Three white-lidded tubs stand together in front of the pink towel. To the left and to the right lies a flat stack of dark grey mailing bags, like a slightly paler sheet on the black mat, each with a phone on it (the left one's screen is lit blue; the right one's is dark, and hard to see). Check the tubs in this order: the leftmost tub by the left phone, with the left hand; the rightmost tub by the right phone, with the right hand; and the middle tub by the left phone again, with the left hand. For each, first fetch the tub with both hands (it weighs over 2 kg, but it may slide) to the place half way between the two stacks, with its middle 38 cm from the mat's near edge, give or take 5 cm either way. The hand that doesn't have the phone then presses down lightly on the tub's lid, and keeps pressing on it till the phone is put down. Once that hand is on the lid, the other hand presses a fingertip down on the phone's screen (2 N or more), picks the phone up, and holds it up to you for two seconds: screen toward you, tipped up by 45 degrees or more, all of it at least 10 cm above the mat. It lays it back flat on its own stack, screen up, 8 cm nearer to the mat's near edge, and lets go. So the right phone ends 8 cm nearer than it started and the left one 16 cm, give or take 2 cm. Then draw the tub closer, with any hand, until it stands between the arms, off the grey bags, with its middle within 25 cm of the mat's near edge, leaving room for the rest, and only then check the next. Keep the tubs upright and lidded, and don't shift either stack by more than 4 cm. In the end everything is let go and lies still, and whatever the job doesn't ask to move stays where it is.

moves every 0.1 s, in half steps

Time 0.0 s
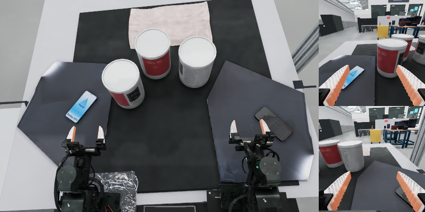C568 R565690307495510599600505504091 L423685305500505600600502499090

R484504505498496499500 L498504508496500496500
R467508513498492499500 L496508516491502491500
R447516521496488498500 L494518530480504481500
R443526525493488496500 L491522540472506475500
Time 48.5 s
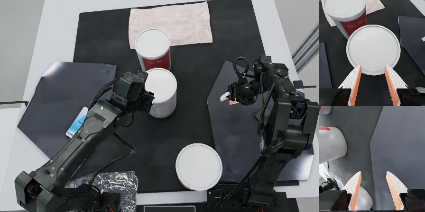C568 R558718337442582498582558499047 L479680336528576558592497460043

R657508446530434441491 L529502580486466511500
R657504440527432442500 L530514578486466511500
R656506430521432441500 L522520563489472508500
R654512420514434440500 L515522546493478505500
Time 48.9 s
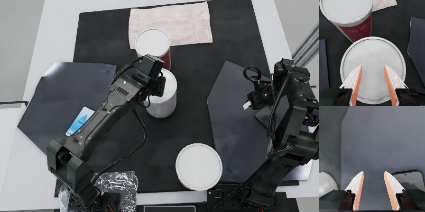C568 R579720331462593497589537527041 L485683348516582554596499473042

R640512425510440445500 L501522525496486503500
R626510431508444448500 L496522513499492502500
R601506441505454458500 L495522506
R583504445502462465500 L491530504
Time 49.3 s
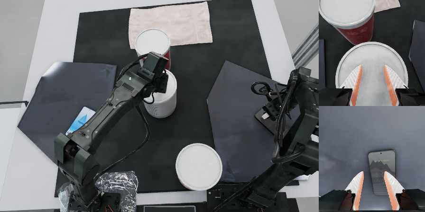C568 R599722322487599497584513552041 L487686353514582555597499477042

R562500457500472473500 L488542501497496505500
R545498464500478478500 L486550497495496506500
R530494472499486484500 L486544493495498506500
R521492477499492488500 L485532490495498506500
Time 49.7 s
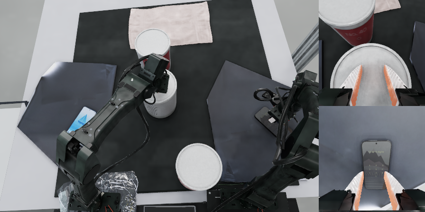C568 R604723320493600497579507561041 L488689354514581556597499478042

R516492481498496490500 L483526489493498505500
R514494480498498490500 L482526487492498507500
R512494481500498491500 L484526487492498507500
R512494481500500491500 L484526487493498505500
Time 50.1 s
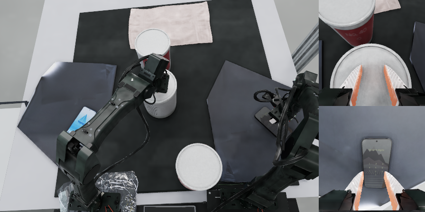C568 R604723319495600497578506562041 L488689354514581557597499478042

R509494487499500493500 L484526487493498505500
R508496493 L484526487493498505500
R503500495 L487526487493500505500
R500502496 L487526487493500505500
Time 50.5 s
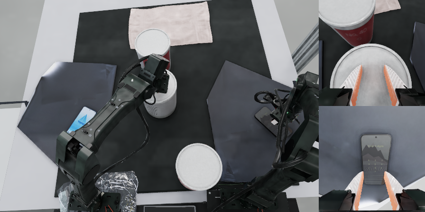C568 R605722318498600496578504562041 L488689354514581557598499478042

L487526485492500507500
L489526486492500507500
L488524487492500507500
L487524487493500505500
R507518499 L490524488493500505500
R513536497 L490524488493500505500
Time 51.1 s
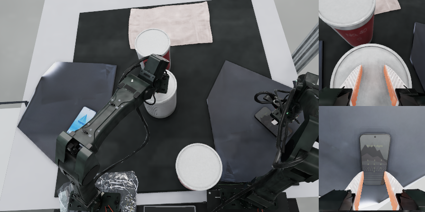C568 R607723318499600498579502562041 L488689354514581558598499478042

R508550493 L490522488493500505500
R500558491496500504500 L490524488493500505500
R494562490493500505500 L490524488493500505500
R492560489490500506500 L490522488491500504500
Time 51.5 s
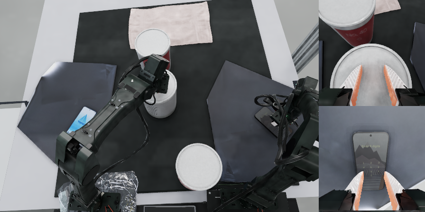C568 R608729318501600500579499562041 L488689354514581558598499478042

R492556489490500506500 L491522487491500504500
R493554492493500505500 L491522487491500504500
R491544491493500505500 L491522487491500504500
R490532488490500506500 L491522487491500504500
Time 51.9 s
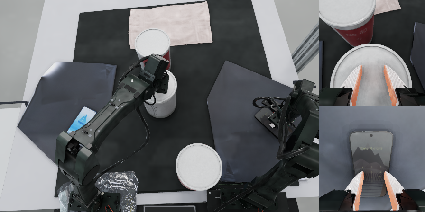C568 R608733318500600500579500562041 L488689354514581558598499478041

R491526491492500507500 L491522487491500504500
R493524492493500505500 L491522487491500504500
R493524492493500505500 L491522487491500504500
R493522492493500505500 L491522487491500504500
R493520492493500505500 L491522487491500504500
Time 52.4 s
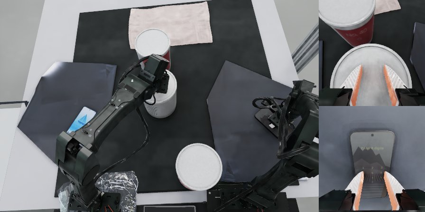C568 R608733318500600499579500562041 L488689354514581558598499478041

R494520495494500504500 L491524487491500504500
R494520495494500504500 L491524487491500504500
R495500497494500504504 L491522487491500504500
R497480501493500505500 L491522487491500504500
R499482502496500504530 L491522487491500504500
R504482513504500500528 L491522487491500504500
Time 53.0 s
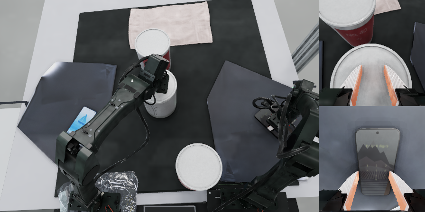C568 R607733316498600495579505561065 L488689354514581558598499478041

R504492511505500498531 L491522487491500504500
R503494508504500497518 L491522487491500504500
R502504505503500499508 L491522487491500504500
R502512505 L490522488491500504500
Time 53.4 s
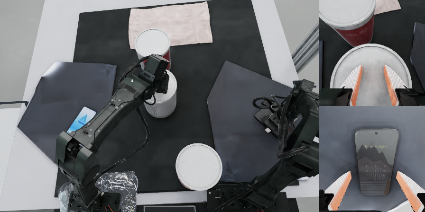C568 R607733316498600496579504562089 L488689354514581558598499478041

R498522504 L493522487491500504500
R496530498 L491524487491500504500
R496526496 L491522487491500504500
R496518496 L491524487491500504500
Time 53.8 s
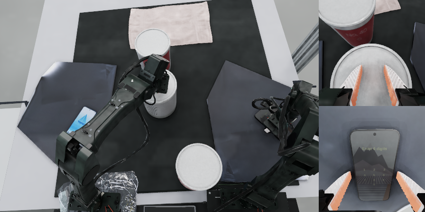C568 R607736317499600497579503562089 L488689354514581558598499478041

R496508498 L491522487491500504500
R498508499 L491524487491500504500
R498508499 L491522487491500504500
R498508499 L491524487491500504500
R498508499 L491522487491500504500
R498508499 L491522487491500504500
R498506499 L491522487491500504500
R498506499497500501494 L490522488491500504500
R498506499499500502494 L491522487491500504500
R498506499499500502488 L493522487491500504500
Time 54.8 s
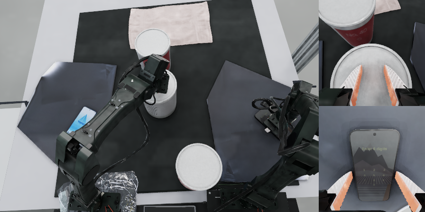C568 R608736317499600497579503562084 L488689354514581558598499478041

R496506498497500501488 L491522487491500504500
R497506496497500501488 L491522487491500504500
R499506497497500501488 L491522487491500504500
R497506496497500501488 L490522488491500504500
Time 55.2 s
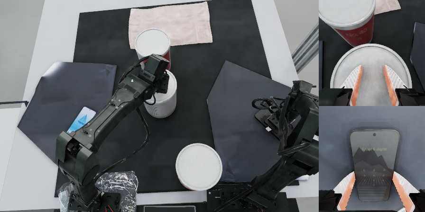C568 R608736317499600497579503562071 L488689354514581558598499478041

R497506496497500501494 L491522487491500504500
R497506496497500501494 L491522487491500504500
R497500496497500501494 L491522487491500504500
R497494496499500502504 L491522487491500504500
R496474498 L491522487491500504500
R498452499 L491522487491500504500
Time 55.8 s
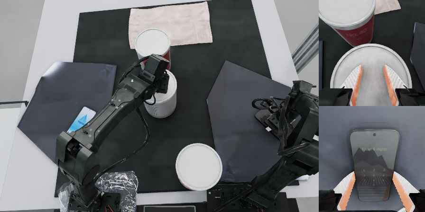C568 R607736316498600496579504562071 L488689354514581558598499478041

R500418500520500492500 L493524487491500504500
R506386510546500480500 L493524487491500504500
R506360510567500473500 L491522487491500504500
R504354511575498471500 L491522487491500504500
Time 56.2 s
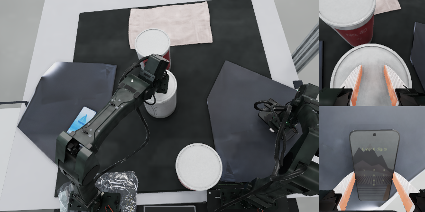C568 R608722315508598516579484560071 L488689354514581558598499478041

R496366504572498473500 L491522487491500504500
R491374500570496477500 L491522487491500504500
R491374500570496477500 L493524487491500504500
R490372502572496476500 L491522487491500504500
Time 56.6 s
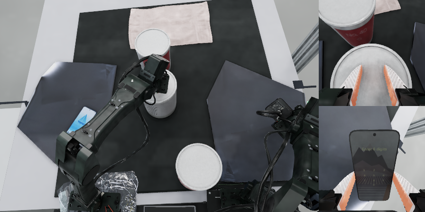C568 R608705314523583551574452547071 L488689354514581558598499478041

R487382503567494478500 L490522488491500504500
R487394500558494482500 L491522487491500504500
R487416500545494487500 L493524487491500504500
R486430502537494489500 L491522487491500504500
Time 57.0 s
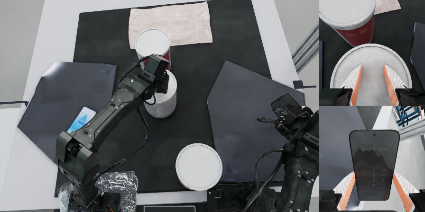C568 R608693314530564571567433532071 L488689354514581558598499478041

R487446503525496495500 L491522487491500504500
R489458504517496497500 L491522487491500504500
R493462505514498498500 L491522487491500504500
R496464504514498498500 L491522487491500504500
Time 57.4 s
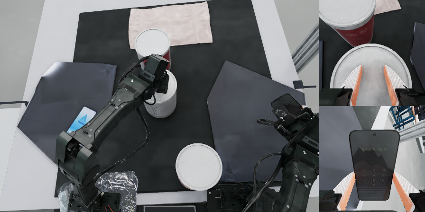C568 R607692314530561573566431531071 L488689354514581558598499478041

R496464504514498498500 L491522487491500504500
R496464504514498498500 L490522488491500504500
R494470504512500499500 L491522487491500504500
R496480503507500499500 L490522488491500504500
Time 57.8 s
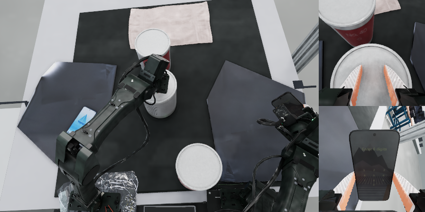C568 R606689314530558576565429528071 L488689354514581558598499478041

R499488502 L491522487491500504500
R501492503 L491522487491500504500
R501494503 L493522487491500504500
R501494503 L491522487491500504500
R501494503 L493522487491500504500
R501494503 L491522487491500504500
R501496503 L490522488491500504500
R501494503 L491522487491500504500
R502494501 L491522487491500504500
R502496501 L491522487491500504500
R502496501 L493522487491500504500
R502496501 L490522488491500504500
R502496501 L493522487491500504500
R502496501 L493522487491500504500
R502496501 L491522487491500504500
R502496501 L493522487491500504500
R502496501 L493522487491500504500
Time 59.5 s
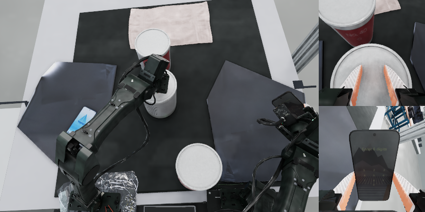C568 R606688314530557577565429527071 L488689354514581558598499478041

L493522487491500504500
L491522487491500504500
L490522488491500504500
L493522487491500504500
R502514492488500505500 L493522487491500504500
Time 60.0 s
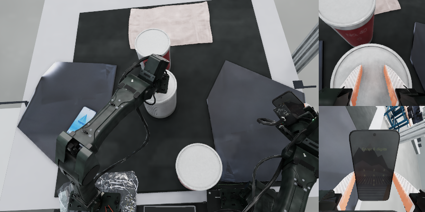C568 R606687314530557577565429527071 L488689354514581558598499478041

R501528485478500509500 L493522487491500504500
R502552474459500515500 L493522487491500504500
R507572463446500518500 L490522488491500504500
R512578459439500519500 L490522488491500504500
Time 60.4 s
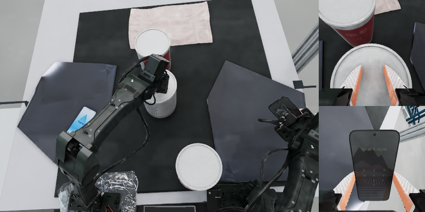C568 R605696310521576561573446542071 L488689354514581558598499478041

R513578455437500518500 L493522487491500504500
R513578455437498518500 L493522487491500504500
R513578453437498518500 L493522487491500504500
R513582448436498520500 L491522487491500504500
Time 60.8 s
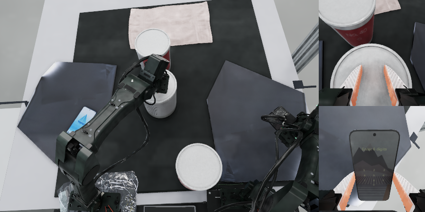C568 R606708304509595531578474557071 L488689354514581558598499478041

R511582447435498519500 L493522487491500504500
R509580451443498516500 L493522487491500504500
R506574456451496513500 L493522487491500504500
R500574464467496508500 L492522489491500504500
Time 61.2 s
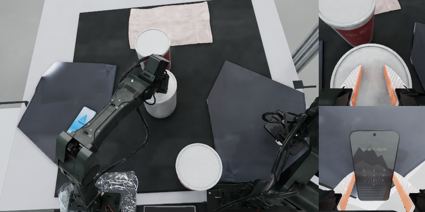C568 R608719300500600504580497560071 L488689354514581558598499478041

R498576472479496505500 L490522488491500504500
R493572474487496504500 L493522487491500504500
R479574461485496508500 L493522487491500504500
R473570455484498510500 L493522487491500504500
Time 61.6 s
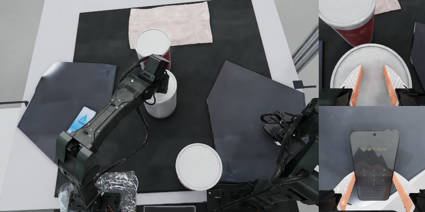C568 R610726301502600504579496561071 L488689354514581558598499478041

R476562459484498510500 L493522487491500504500
R476556459484498510500 L490522488491500504500
R476552459484498510500 L490522488491500504500
R474548458485498508500 L493522487491500504500
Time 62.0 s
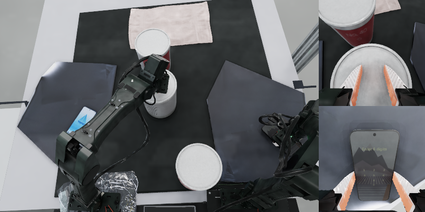C568 R610731301501600503579497561071 L488689354514581558598499478041

R476548459485498508500 L493522487491500504500
R475544456485498508500 L493522487491500504500
R474542458484498510500 L493522487491500504500
R474536458484498510500 L492522489491500504500
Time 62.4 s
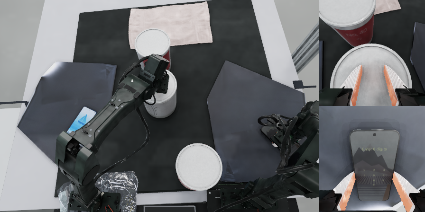C568 R610734301501600503579497561071 L488689354514581558598499478041

R474532458487498509500 L490522488491500504500
R475528461487498509500 L493522487491500504500
R476526459487498509500 L493522487491500504500
R476526459487498509500 L493522487491500504500
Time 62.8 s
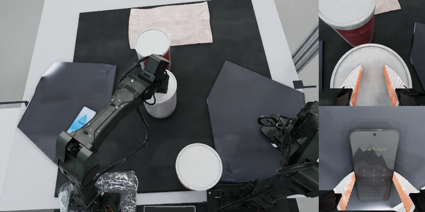C568 R610735301501600503579497561071 L488689354514581558598499478041

R476526459487498509500 L493522487491500504500
R476524463487498507500 L493522487491500504500
R480520472490500506500 L492522489491500504500
R482518473492500507500 L493522487491500504500
R491516487492500507500 L493522487491500504500
R502514501492500507500 L493522487491500504500
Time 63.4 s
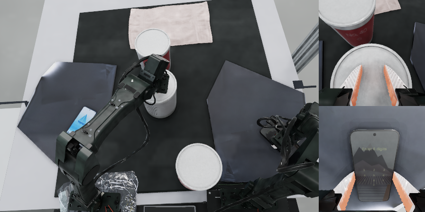C568 R610735300501600501579499562071 L488689354514581558598499478041

R503514499492500507519 L492522489491500504500
R503514499493500505519 L490522488491500504500
R497514496494500504512 L493522487491500504500
R491514491493498505500 L493522487491500504500
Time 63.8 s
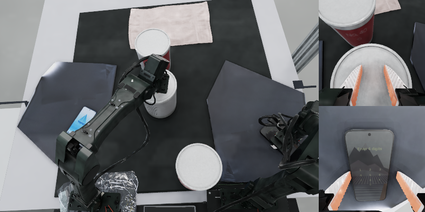C568 R611735301501600500579499561089 L488689354514581558598499478041

R491514491493498505500 L493522487491500504500
R491514491493498505500 L493522487491500504500
R493506492493498505500 L493522487491500504500
R494496495493500505500 L493522487491500504500
R494484495494498504500 L491498491491500504522
R501470503 L490474493491500504522
R506448510 L500464527495500502534
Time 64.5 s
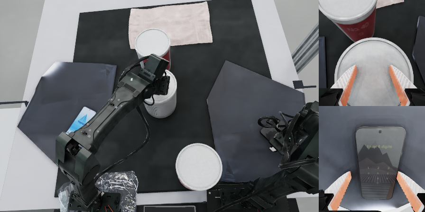C568 R609735297496600494579507561090 L486689351510585552598502478069

R512428517506500496500 L514458565501500498524
R515418523510500494500 L523466601507500495515
R517418524511498492500 L524476617508502493505
R516430521510500494500 L520500595505504494500
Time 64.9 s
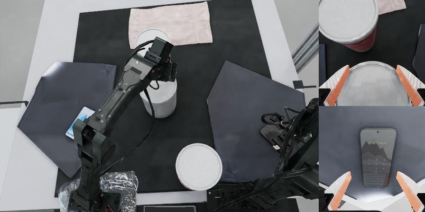C568 R609726298496600493579508561090 L490688366509585552598502480090

R515438519508500493500 L513520567503504495500
R513450518508500493500 L508520533501504498500
R512458517508500493500 L505510521502504496500
R511466514507500495500 L502504514
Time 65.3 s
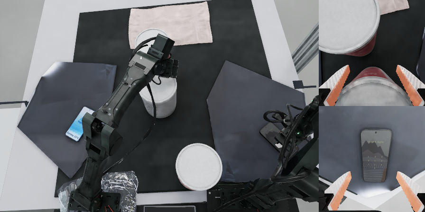C568 R609722298496600494579507561090 L491693370509586550598502480090

R511470514507500495500 L503508513
R511472514507500495500 L498506508
R511472514507500495500 L497502505
R511474514507500495500 L498500504
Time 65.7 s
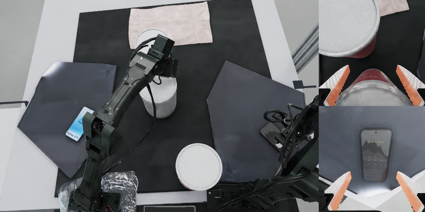C568 R610721298496600494579507561090 L491694372509585552598502480090

R511474514508500493500 L498500504
R508478511507500495500 L498500504
R505488507 L498500504
R503496504
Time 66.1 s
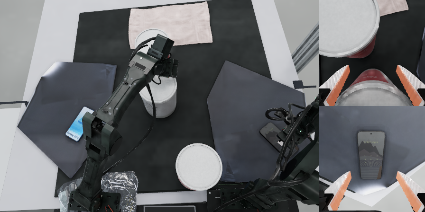C568 R611718300499600497579503562090 L491694372510585551598501479090

hold
hold
hold
hold
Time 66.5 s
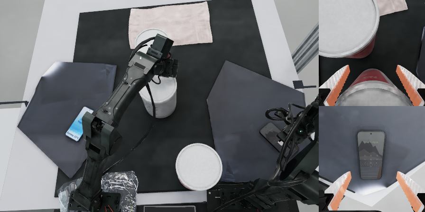C568 R611718300499600497579503562090 L491694372511585551598500478090

hold
L494518481487502504500
L491542460473502509500
L488552445468502511500
L485562432464502513500
L483560422464500513500
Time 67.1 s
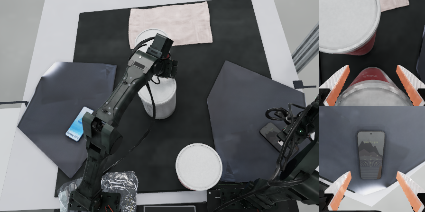C568 R611718300499600497579503561090 L490695370510588547598500478090

L481556408462498514500
L479550394464498513500
L479544386470496512500
L481542377474496512500
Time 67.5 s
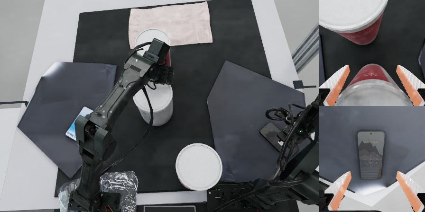C568 R611718300499600497579503561090 L486695362507590542598501482090

L487544366474496512500
L483538351477494511500
L490540350474496512500
L496534364479498507500
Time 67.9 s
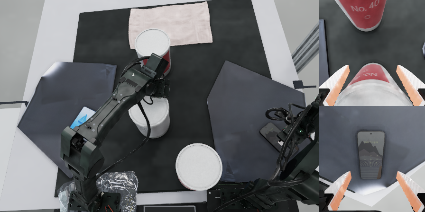C568 R611718300499600497579503561090 L481695346503592540599503486091

L496530373481498506500
L496526373482500504500
L499524372482500504500
L500522370482502504500
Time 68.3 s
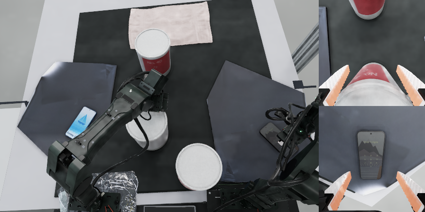C568 R611718300499600497579503561090 L479695333501592540599505488091

L501520373483502503500
L504518399483502503500
L502516407484502501500
L502518411487502500500
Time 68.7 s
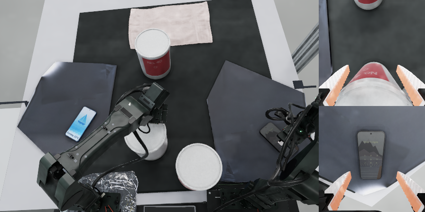C568 R611718300499600497579503561090 L478695323499592540599506488091

L500520406487502500500
L505518420484504501500
L505520428484504501500
L505522433484504501500
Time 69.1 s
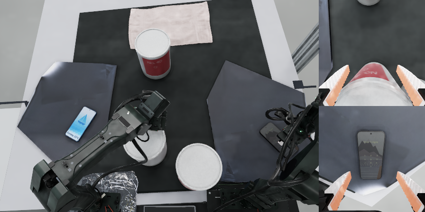C568 R611718300499600497579503562090 L477695318499591541599506488091

L505522428485504499500
L505522428482506500500
L505522428482506500500
L505522431482504500500
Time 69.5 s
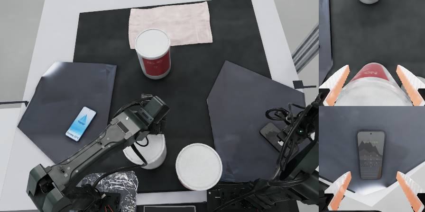C568 R611718300499600497579503561090 L477695314499591542599506489091

L504522430482504500500
L505522433482506500500
L506522438480506499500
L506524443480506499500
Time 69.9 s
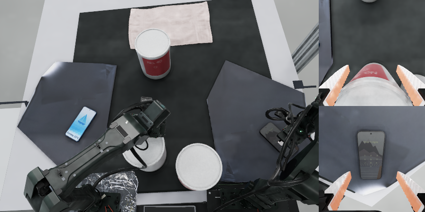C568 R611718300499600497579503561090 L476694312499591542599506489091

L506524447480506499500
L506526447480506499500
L500500500500500500500
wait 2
L502502492
L502502492
L502502492
L503502495
hold
R481500515497508505500 L493500514498496495500
R464498531497516510500 L485500530497494487500
R431498562496532518500 L472500560495490475500
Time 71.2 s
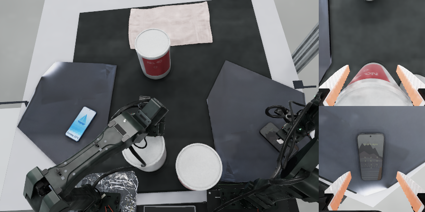C568 R609717302496600496581506559090 L475695314502592540600502491091

R401498587496546527500 L461496586496486467500
R381498604495558533500 L460494598495484462500
R373498606494568535500 L465494597493488461500
R368496611493574537500 L471492602495488457500
